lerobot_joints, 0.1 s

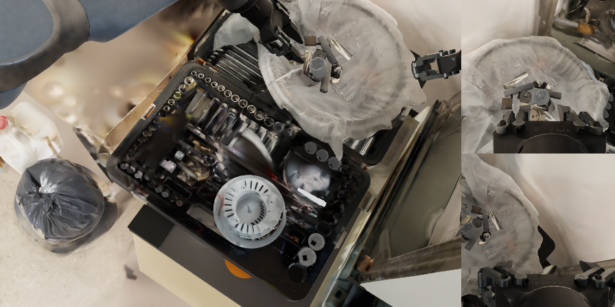R joints -102 -71 45 86 128 -28 3, 674 -265 231, 54 -8 -84, 43 -83 36, 103. L joints 152 74 -97 -40 -75 14 54, 688 -43 99, 12 -72 -69, -96 -25 10, 44. Camera 143 51 870, 36 -4 -93, 29 -95 15
{"right_j1.pos": -101.8, "right_j2.pos": -70.8, "right_j3.pos": 45.3, "right_j4.pos": 86.5, "right_j5.pos": 127.8, "right_j6.pos": -27.9, "right_j7.pos": 3.0, "right_grip.pos": 100, "left_j1.pos": 152.2, "left_j2.pos": 74.5, "left_j3.pos": -97.4, "left_j4.pos": -39.6, "left_j5.pos": -75.0, "left_j6.pos": 14.0, "left_j7.pos": 54.1, "left_grip.pos": 43}

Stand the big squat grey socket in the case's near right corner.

{"right_j1.pos": -101.8, "right_j2.pos": -70.8, "right_j3.pos": 45.3, "right_j4.pos": 86.5, "right_j5.pos": 127.8, "right_j6.pos": -27.9, "right_j7.pos": 3.0, "right_grip.pos": 100, "left_j1.pos": 153.2, "left_j2.pos": 75.1, "left_j3.pos": -97.7, "left_j4.pos": -38.1, "left_j5.pos": -75.4, "left_j6.pos": 13.5, "left_j7.pos": 54.4, "left_grip.pos": 43}
